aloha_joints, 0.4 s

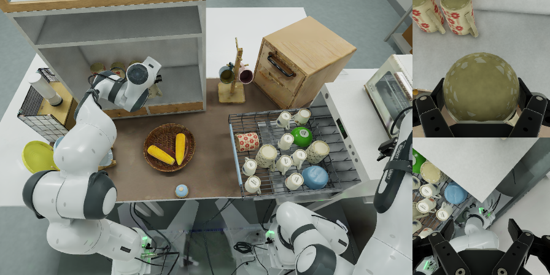R joints -34 -46 -10 -115 -9 69 4, 137 -585 431, -1 0 -100, -73 -68 1, 88. L joints -24 -1 10 -114 26 148 -40, 681 266 281, 62 14 -77, 18 -98 -3, 80. Camera -89 18 1090, 49 -2 -87, -5 -100 0
[-0.425, -0.012, 0.175, -1.992, 0.460, 2.577, -0.706, 0.91, -0.590, -0.809, -0.183, -2.012, -0.154, 1.200, 0.066, 1.00]

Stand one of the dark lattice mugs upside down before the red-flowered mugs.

[-0.334, -0.095, 0.344, -2.203, 0.216, 2.796, -0.290, 0.45, -0.590, -0.809, -0.183, -2.012, -0.155, 1.200, 0.066, 1.00]
